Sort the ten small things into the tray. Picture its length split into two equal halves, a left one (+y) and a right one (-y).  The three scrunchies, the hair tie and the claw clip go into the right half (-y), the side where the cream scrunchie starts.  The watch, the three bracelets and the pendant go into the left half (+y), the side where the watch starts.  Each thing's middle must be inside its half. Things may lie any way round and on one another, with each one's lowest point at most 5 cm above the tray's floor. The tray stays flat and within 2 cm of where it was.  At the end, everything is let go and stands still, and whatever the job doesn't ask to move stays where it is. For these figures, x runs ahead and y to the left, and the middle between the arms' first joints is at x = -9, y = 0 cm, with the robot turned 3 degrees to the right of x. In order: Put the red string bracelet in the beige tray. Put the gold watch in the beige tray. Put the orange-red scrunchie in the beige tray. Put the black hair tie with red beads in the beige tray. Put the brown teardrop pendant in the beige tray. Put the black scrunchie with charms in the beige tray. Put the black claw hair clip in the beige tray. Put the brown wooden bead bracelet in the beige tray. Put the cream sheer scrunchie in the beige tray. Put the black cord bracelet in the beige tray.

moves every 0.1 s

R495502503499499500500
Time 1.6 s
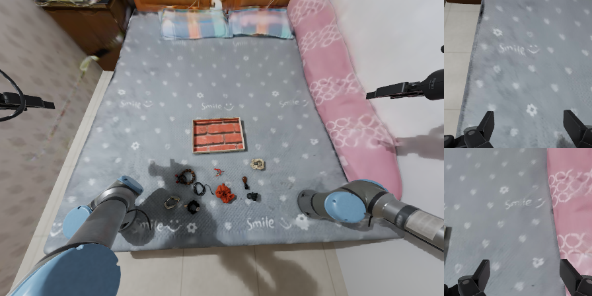C569 R638588334498587550600501503088 L349593323500588548600496506087

R480507512498494499500
R457516524496488498500
R431525533494481497500
R407535536492476496500
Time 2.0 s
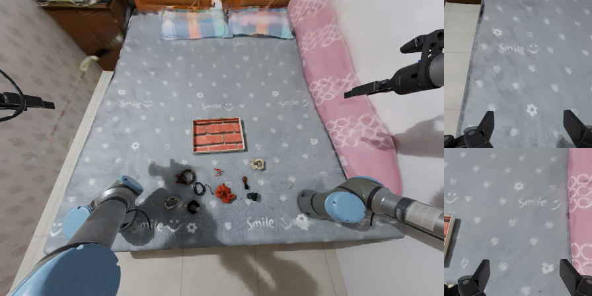C569 R621595343493590544598499519088 L349593323500588548600496506087

R385545532491471495500
R367556521490468494500
R354566504490465493500
R404544497493478495500
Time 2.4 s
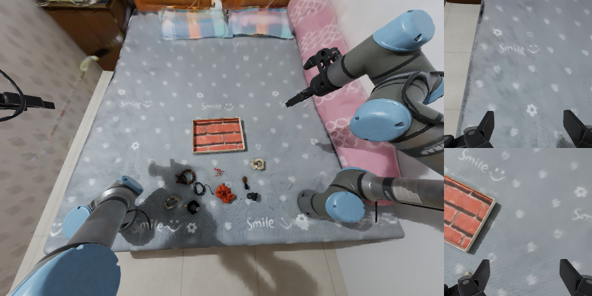C569 R575616349486595528583496556088 L349593323500588548600496506087

R401549483494477495500
R388561467493473493500
R401556469494475494500
R410557457494476493500
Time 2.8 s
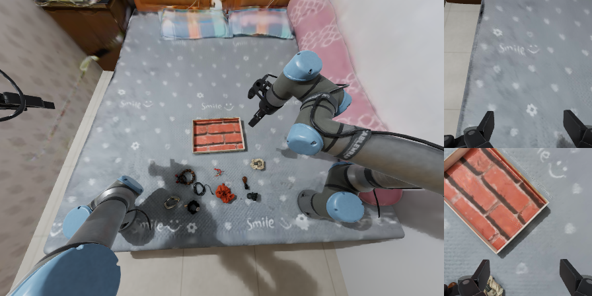C569 R540635339487598516562496578088 L349593323500588548600496506087

R407565441494474493500
R419558445495478494500
R433555441496480494500
R437559432496479493500
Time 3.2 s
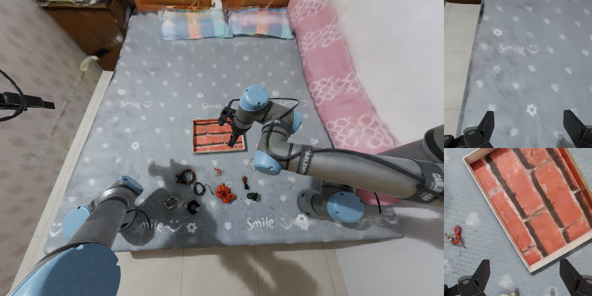C569 R512656318492599507538497592088 L349593323500588548600496506087

R426577409495472491500
R447564421496477493500
R464549438497483495500
R480530461498490497500
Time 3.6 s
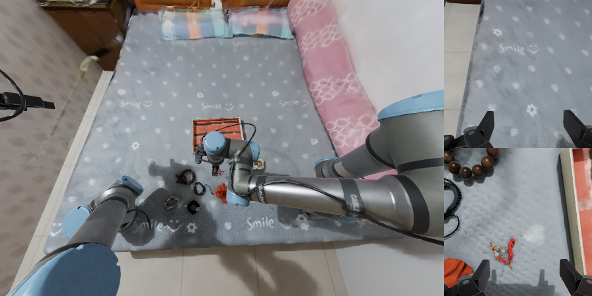C569 R493678291500600501511500599088 L349593323500588548600496506087

R492513483499496499500
R497503495
hold
hold
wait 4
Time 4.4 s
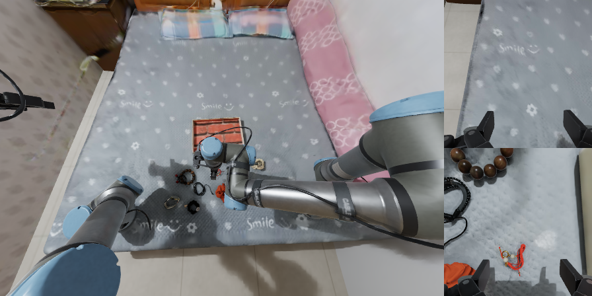C569 R492680288500600500509500600088 L349593323500588548600496506087

R502505499500501500460
R504511497500502500460
R506515496500502500460
R506516496500502500460
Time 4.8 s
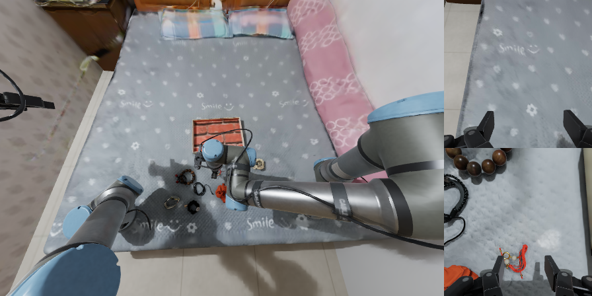C569 R493684287500600500511500599051 L349593323500588548600496506087

R504516498500501500475
R503517499500500499482
R501515500
R501514500
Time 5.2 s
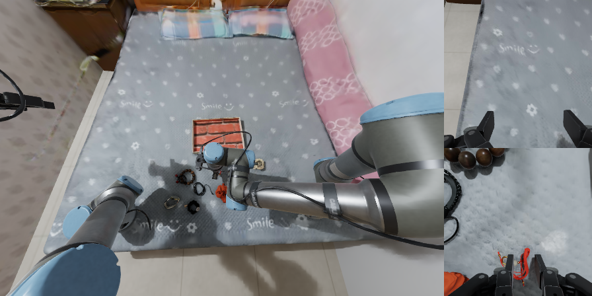C569 R493689287500600500512500599030 L349593323500588548600496506087

R501508500
R502504500
R501500500500500500470
R501500500500500500470
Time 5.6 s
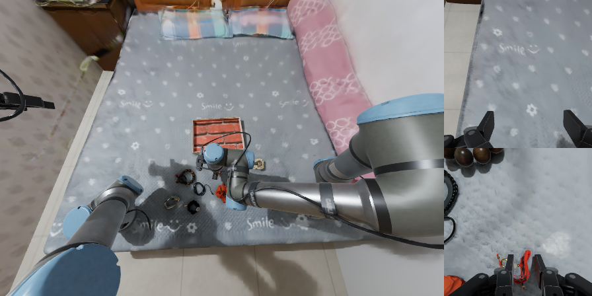C569 R494691287501600500511500599022 L349593323500588548600496506087

R501500500500500500471
R501500500500500500487
R501495500500500500490
R500489500500500500490
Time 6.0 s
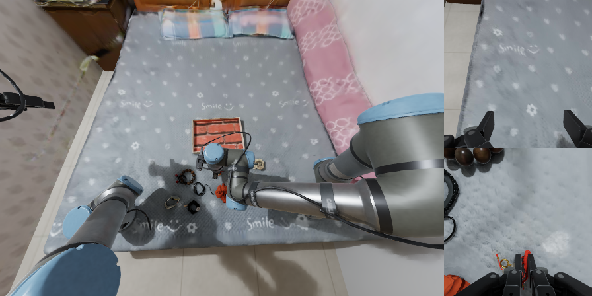C569 R494691287500600500511500599010 L349593323500588548600496506087

R500485500500500500490
R499484500
R499485500
R499485500
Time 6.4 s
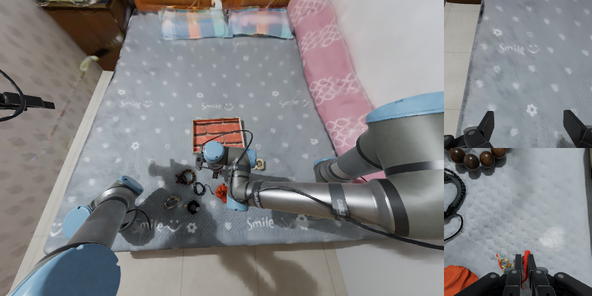C569 R494685287501600500511500599010 L349593323500588548600496506087

R499485500
R499485500
R499485500
R499485500
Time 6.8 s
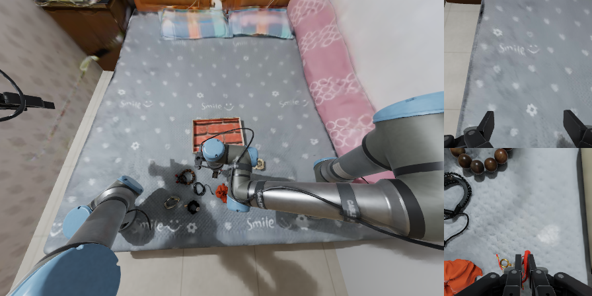C569 R494680287501600500511500599010 L349593323500588548600496506087

R499490500
R499495500
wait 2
L502502501
L509507502499502499500
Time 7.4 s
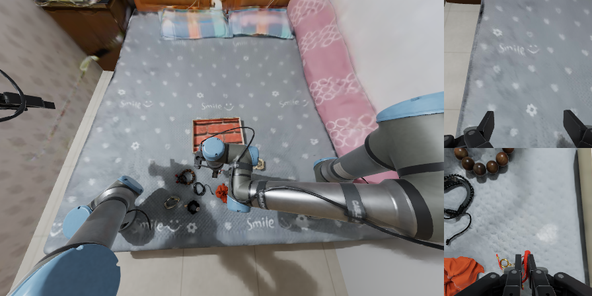C569 R494678287501600500511500599010 L350593323501588548600496505087

L520515504498504498500
L531523505496507498500
L542531505495508497500
L551537503494510497500
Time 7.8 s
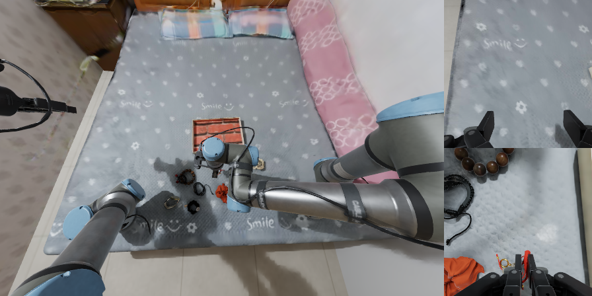C569 R494678287501600500511500599010 L362602325507590543600493497087

L560543499493511497500
L568548493492513498500
L574553485491514499500
L578556476490516500500
